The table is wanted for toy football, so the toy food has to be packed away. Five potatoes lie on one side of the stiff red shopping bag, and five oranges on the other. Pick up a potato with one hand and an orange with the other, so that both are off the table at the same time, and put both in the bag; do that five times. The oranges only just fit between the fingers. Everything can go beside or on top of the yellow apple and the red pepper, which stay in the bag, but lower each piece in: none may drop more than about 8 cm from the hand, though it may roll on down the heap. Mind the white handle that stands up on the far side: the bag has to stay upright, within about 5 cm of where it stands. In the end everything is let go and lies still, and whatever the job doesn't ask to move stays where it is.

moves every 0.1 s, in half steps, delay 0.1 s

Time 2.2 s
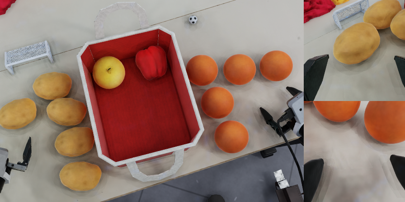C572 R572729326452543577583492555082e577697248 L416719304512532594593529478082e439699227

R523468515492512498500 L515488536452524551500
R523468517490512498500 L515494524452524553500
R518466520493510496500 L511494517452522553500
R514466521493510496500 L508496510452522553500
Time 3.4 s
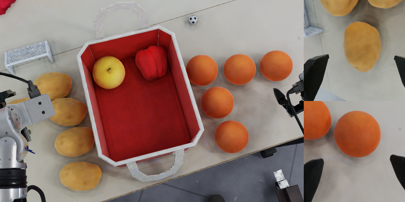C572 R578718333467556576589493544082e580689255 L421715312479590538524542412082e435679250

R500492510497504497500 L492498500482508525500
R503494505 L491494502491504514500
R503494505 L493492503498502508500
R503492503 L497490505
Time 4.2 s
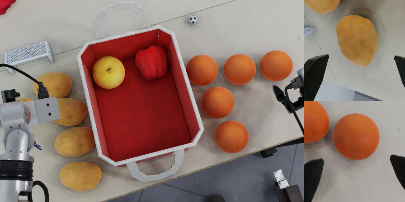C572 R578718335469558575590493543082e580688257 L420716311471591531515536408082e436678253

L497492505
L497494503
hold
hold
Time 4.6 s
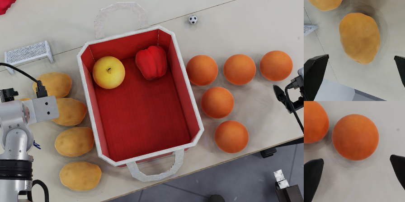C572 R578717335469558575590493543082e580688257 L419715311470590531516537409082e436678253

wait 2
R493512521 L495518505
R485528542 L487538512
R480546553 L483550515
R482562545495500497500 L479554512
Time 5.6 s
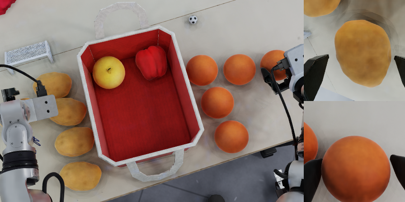C572 R573724349469556577591493541082e571687271 L416727316471590533517538409082e441681258

R493528505495498497500 L490520500497500503493
R492520498497496497500 L496514501498502502493
R493512496497496497460 L497506497497502503460
R490508498498494498460 L500502498498502502460
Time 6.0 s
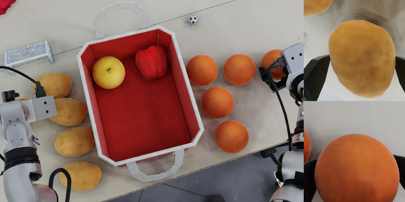C572 R574727350470557577591493541079e568686275 L415729316471590532517538409072e442681260

R490504498497496497460 L500496498498502502460
R490502498497496497460 L498494498498500502460
R491472496497486493460 L506474501504502491460
R493442494499478487490 L515456505508502481460
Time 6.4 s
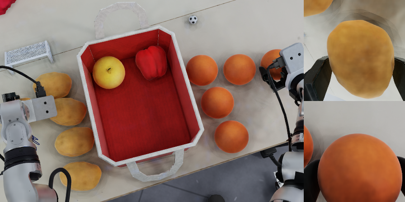C572 R573726350469558576590493542074e569685274 L415729316471590532517537409066e442680260

R479400491504466480490 L542432515518504465490
R460374487505456478490 L571422523524508456490
R427370476507450479490 L589414531530508455490
R407378468508446481490 L598418531528506457490
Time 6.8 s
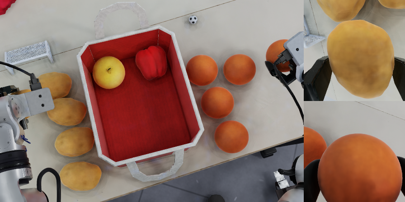C572 R569706348461560570577480561074e574680272 L423715319491590543524544413066e439678257

R379402456508446483490 L604422530525504458490
R372420448506448483490 L605426526525504460490
R359442441504448482490 L611430526522502464490
R358458437502452482490 L611434524518500465490
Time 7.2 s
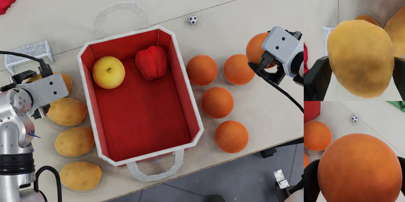C572 R548690340446562557550470581074e576675272 L441702325511582556533550420066e439678258

R357482431496454479490 L614442520511498468490
R362500430493458476490 L615446518508498471490e524486530
R364528428490458471490 L616464511497496475490e533480536
R372548428487462466490 L620486503486494479490
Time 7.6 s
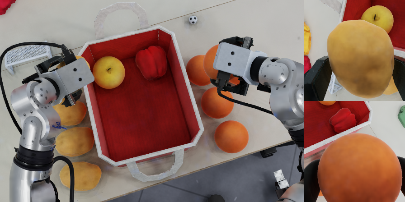C572 R522687328441570539521466592074e571672277 L460691329524575562544549425066e444678263

R389576433488466461490 L604536492470494486490
R403596438488468459490 L579572482463494492490
R428620452490472459490 L541596478464496498490
R448628466493476464490 L518598481473498502490
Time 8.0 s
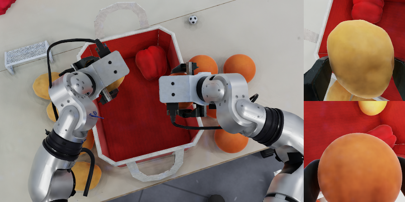C572 R505700317450583523495471596074e561672284 L476698327529581551549533419066e451677267

R473620484498482471490 L501586486483500504490
R485606495500486480490 L500572492489502504490
R493580503503490488490 L501554496495504505490
R494560507504492493490 L503544497
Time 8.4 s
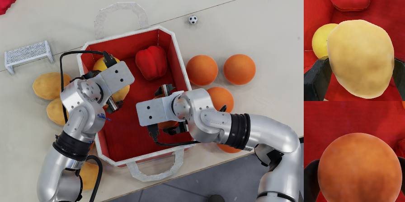C572 R500722312463592514479477595074e554679285 L476714325527587541550524417066e453683267

R494530509505496497490 L502526498
R494512507 L504512499
R493500505 L504504499
R493498505 L504504499
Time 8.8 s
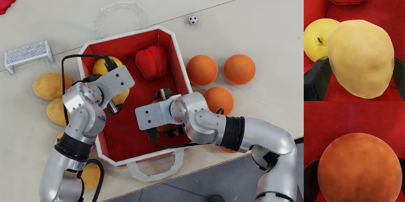C572 R501726312464592514477477595074e553681284 L476716325527587541549524416065e453685266

R495496505 L504504499
R495496505 L504504499
R495496503 L505504497
R497496503 L505502497
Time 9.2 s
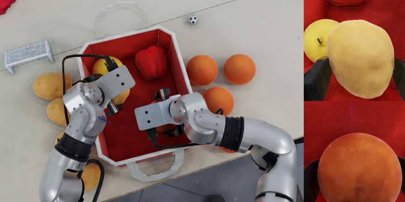C572 R500726313464592514477476594074e553681284 L476717325527587541549524416065e453685266

R498498502 Le496492501
R498498502
hold
hold
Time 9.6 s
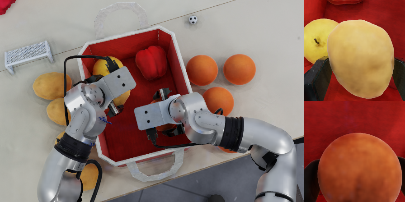C572 R500726313464592515477476594074e553681284 L476717324527588540548524416065e452684266

L498496502
L498496502
hold
hold
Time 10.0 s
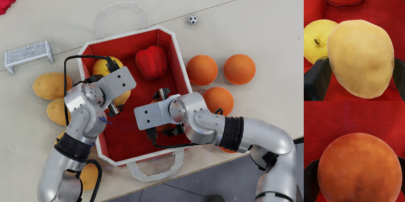C572 R500726313464592515477476594074e553681284 L476717325527587541548525416065e452684266

hold
hold
R500498500500500500514 L500500500498498500517
R500496500500500500509 L500496500498500500517
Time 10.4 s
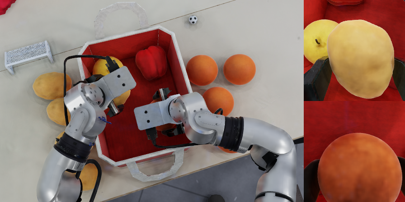C572 R500726313464592515477476594074e553681284 L476717325527587541548525416066e452683266

R507468497497506503507 L493466492505508495514
R515440495492510509500 L490440481512516492500
R534406493484520519500 L474406458527524481500
R548390494478526528500 L467394436537528471500
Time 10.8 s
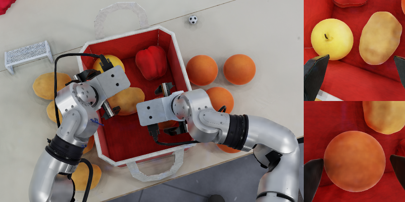C572 R503717313461591515484477596081e557678284 L473708322532584545544529415080e446683261

R569392500474536533500 L449412405535528471500
R583404505473540539500 L448430391530532474500
R604442510473548533500 L444468380515532489500
R617468515476550528500 L444490378506532501500e454474372
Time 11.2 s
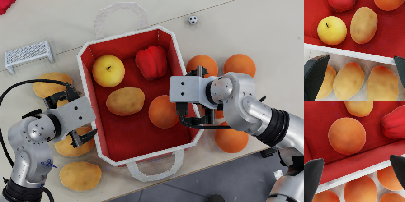C572 R517701315448584515512490599081e567673280 L461700303550572548536533413080e433683242

R614506514477550513500 L450520381497532516500e468460383
R606528512479546504500 L456534388491532521500
R580544507480536498500 L471540414493528521500
R569552504483532494500 L472542429493524523500
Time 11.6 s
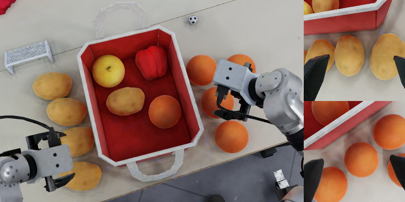C572 R536705318449584518540504592081e575674273 L453708282550580533517528406080e429679224

R543548501486524497500 L477538452497520522500e500476463
R529544500488520497500 L485536464497516516500e498474473
R515528499492512500500 L492520482500508508500
R511514498494506499500 L497508493
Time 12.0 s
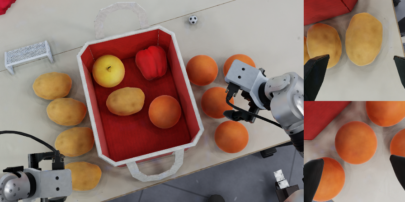C572 R541712318452586519550509586081e576676271 L451714275544586526504528404080e429677219

R509508496 L494502499
R505506495 L495502497
R505506495 L495504497
R505506495 L495502497
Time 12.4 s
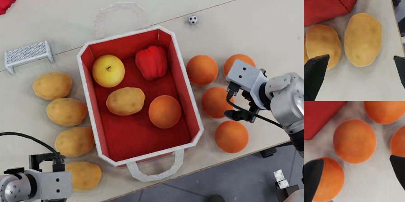C572 R541712319452586519551509586081e576676271 L451714274544586527504528404080e429677218

R505504495 L496502499
R503504497
hold
hold
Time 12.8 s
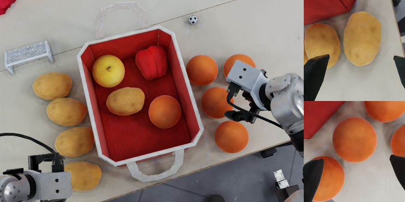C572 R542713318453586518551509586081e576677271 L450714274544586527505528404080e429677218

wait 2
R489524504 L509520504
R478548510 L521540507
R468562514 L529556508
R472564517 L533562507
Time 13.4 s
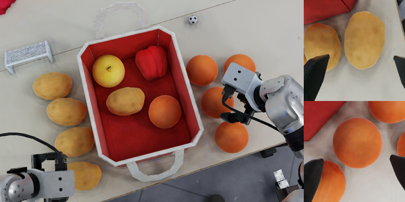C572 R538719319452586517551511586081e574680272 L453719276543586528505529404080e429679219

R474556515 L529556508
R477550513 L525552505
R481538512 L518542502
R481528512 L514534501
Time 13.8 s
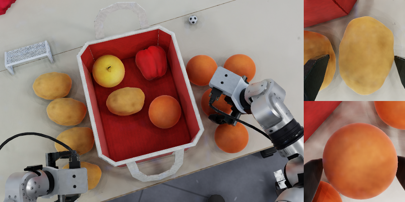C572 R534729320453586517551511585081e570685273 L457727278544586528505529404080e430683222

R487514512 L510520500498500500492
R488508508 L508512500498500500492
R493502505502498500460 L506506499500500500460
R493498503502498500460 L506502499500502500460
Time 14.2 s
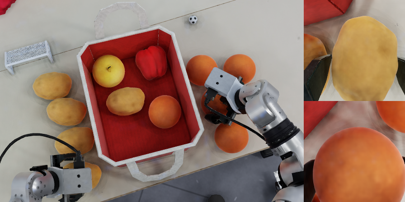C572 R533731321453587518551510585075e568686274 L458730278543586527505528404064e430685222

R495492503502498500460 L506496499500502498460
R495488503502498500460 L506492499500502498460
R497466503506496501460 L507460497503508497460
R499444504510492502490 L505430497505512495490
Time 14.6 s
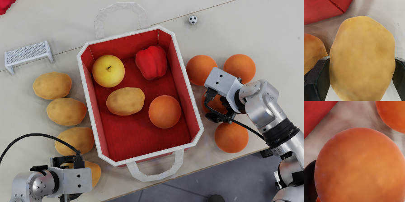C572 R534730321454587518551509585074e569685274 L457728278543586527505528404063e430683222

R492410509515486505490 L515388499513524486490
R483388513518482510490 L526362502521532476490
R467378520522480513490 L545356512527540467490
R458382524522478513490 L557362520529542461490e493470533
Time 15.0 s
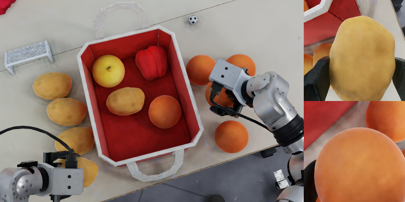C572 R533713324450584523544501590074e570679276 L460708278555579528493538408063e428678224

R435396527522478513490 L567400533521536468490e495476554
R422412530520478510490 L571440533509530475490
R402446526515478507490 L578486545498520489490
R392470526512480503490 L581516554489512504490
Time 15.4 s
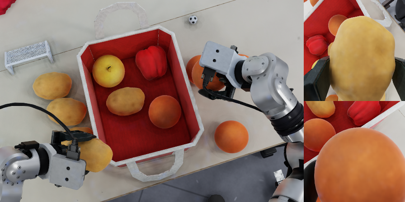C572 R519696329441576525531493595074e565673281 L473691286572564526482553417063e429676235

R391508520506482499490 L576560567480500528490
R396532519503484495490 L572588573474490546490
R417556515503488495490 L553616567474484556490e558498600
R436564513504490493490 L535628557478482557490e562498583
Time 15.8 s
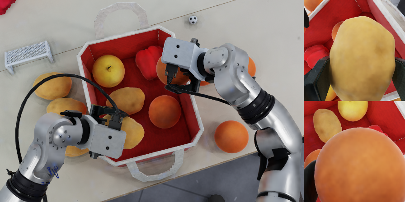C572 R503699331439576520522492597074e554674286 L486699297562576520474543414063e436679252

R461564510505492495490 L512624537484484548490
R474562507505492497490 L505608526490488537490
R485548505504494499490 L499576516497494524490
R487534503504492499490 L502556511501500516490
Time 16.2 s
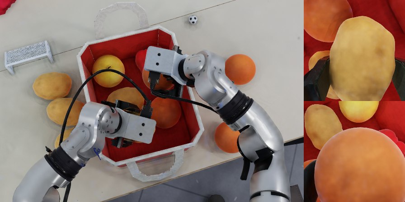C572 R497713332440578518518491598074e547678287 L489721303537592515473526407063e444681261

R489516502504494499490 L501528506502502509490
R490504500504496499490 L505508505503504505490
R490496500 L505496503
R490496500 L507496504
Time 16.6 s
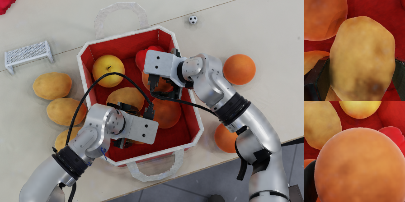C572 R497715333440578519518490598074e547680286 L488726304534593515473525407063e446683262

R488496497 L507494504
R488496497 L507494504
R492496498 L505494503
R494494501 L505494503
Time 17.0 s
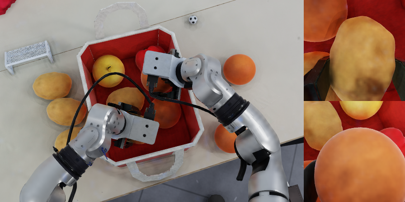C572 R496715332440578518517490598074e546680286 L488725304534593515472525407063e446683262

R496494501 L504496501
R498496502
hold
hold
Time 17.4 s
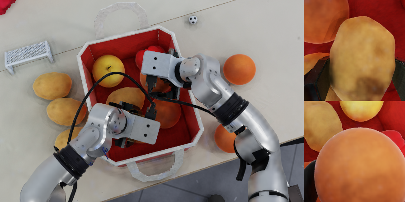C572 R495715332440578519516489598074e546680286 L489725304534593515471526408063e446682263

hold
R500498500500500500514 L500498500500500500520
R498496500500500502509 L500496500500500500520
R511472498500504502508 L494466499502496492517
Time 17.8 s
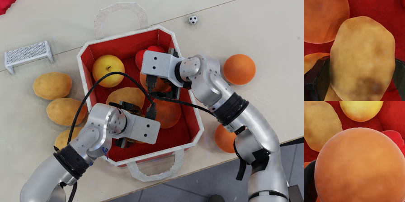C572 R495714332440578519516489598081e547679286 L489725304534593516471526408078e445682262

R523448497497508503500 L488436497503492486500
R555426501496520507500 L478394499506486471500
R579422503493528513500 L471370500509484459500
R607440505491534514500 L449374501511478447500
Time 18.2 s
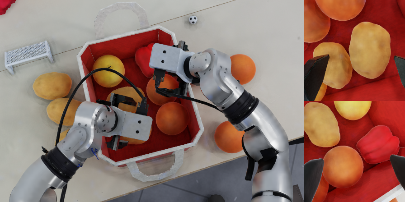C572 R504704334441577525526489596081e553677286 L484710305542588522482532407081e440679258

R618464503488536516500 L436386503513478439500
R624488504491536514500 L411428495515476438500
R624500504493536513500 L393456494519476441500e458502411
R624514504494534509500 L384498479520478455500e468506411
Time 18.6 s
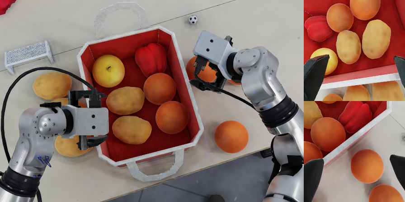C572 R526701335443575534547496588081e565676281 L469699304563569535509538408081e433677246

R622520504494532507500 L387522472520480465500
R614528504495530505500 L402548463514484481500
R607536505495528503500 L410554462512486490500
R587538504495526503500 L430554465509488498500
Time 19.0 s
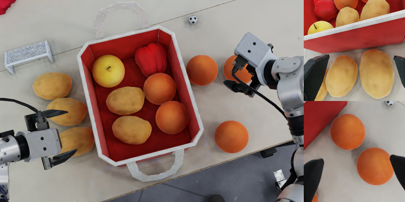C572 R546707335448575540562501579081e572677275 L451708297568558545523541412081e429680234

R575538504496524501500 L444556466504488501500
R552534505496520501500 L467548473502490500500
R538534506496518501500 L478542479502492500500
R524524503498512500500 L488522487
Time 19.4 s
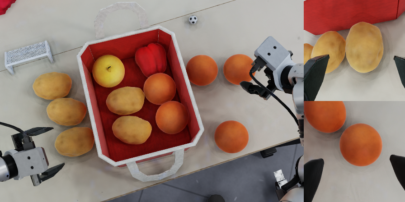C572 R555713336452576544570503571081e574679273 L445717292566557549528542414081e430683231

R516514499498508500500 L489510494
R513506497 L493502496
R511504498 L493502496
R509504498 L495500497
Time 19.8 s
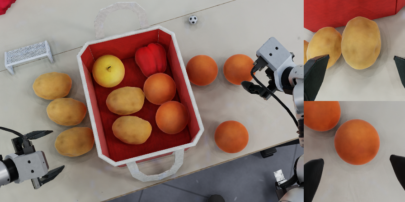C572 R556714337453576545572503570081e574680273 L445718292565557550528543414081e430684230

R509504496 L495500497
R507502497 L495500497
R505502497 L497500497
hold
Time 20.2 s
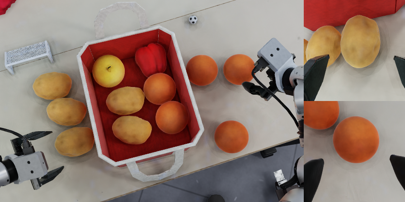C572 R556715336454576545573504569081e574680272 L444719291565557550528543414081e430684230

hold
hold
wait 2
R491520512503500503500 L512512511
R480542524507500506500 L524524520
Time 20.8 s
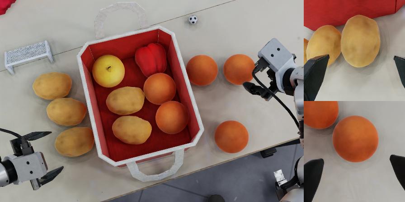C572 R556715337454576546573503569081e573681273 L444718292565556551530543415081e430685231

R471554533507500508500 L535536526
R468552534505498503500 L538542522
R473548531 L537536520
R476548526 L533532517
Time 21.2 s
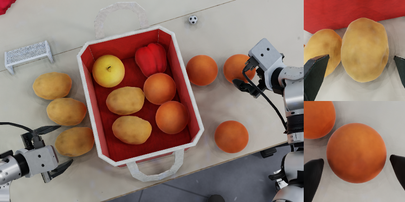C572 R551724342450572548573504568081e568684276 L450723297565556552530544415081e432688233

R479538520 L528528514
R482530517 L524522511
R488520510 L515518505498502502491
R491514504 L512512503498502502491
